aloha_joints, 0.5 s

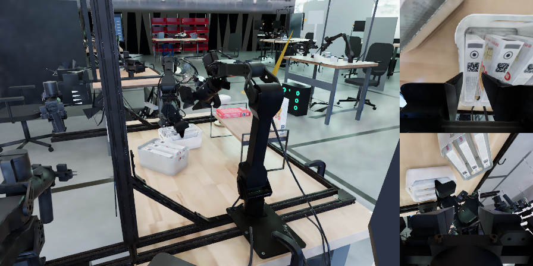R joints 1 83 76 -40 -25 0, -68 -69 266, -41 62 -67, -91 -27 31, 44. L joints -16 114 84 -65 -15 68, -56 113 80, 26 2 -96, -8 100 0, 35. Camera -385 -1024 572, 33 87 -38, 94 -35 0
[-0.274, 1.985, 1.463, -1.134, -0.253, 1.194, 0.44, 0.011, 1.444, 1.323, -0.702, -0.432, 0.004, 0.55]

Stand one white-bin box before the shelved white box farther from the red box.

[-0.274, 2.004, 1.419, -1.068, -0.253, 1.195, 0.23, 0.011, 1.444, 1.323, -0.702, -0.432, 0.004, 0.55]
